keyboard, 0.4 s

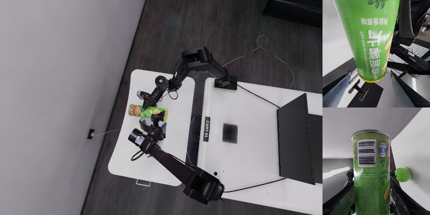R -94 806 195, -54 4 -84, 21 97 -9, 65. L 12 769 153, 43 45 78, -9 -84 53, 88. Camera 978, -1 96 27, 100 1 0

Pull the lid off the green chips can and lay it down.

R> x10 L> d4 f8 w14
